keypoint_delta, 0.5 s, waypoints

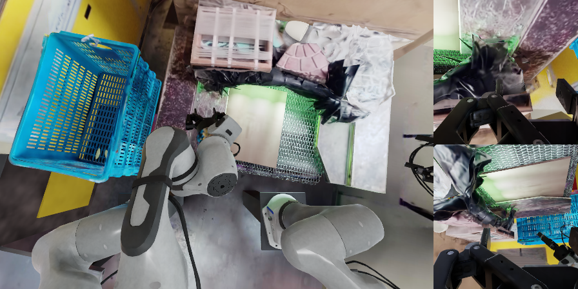R 583 558 67, -70 60 39, -49 0 -87, 88. L -31 655 214, -15 69 71, -99 -12 -9, 61. Camera 867, 2 99 15, 100 -2 0

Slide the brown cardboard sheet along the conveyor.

R500500500500500500500500500 L624590492522443553532435540
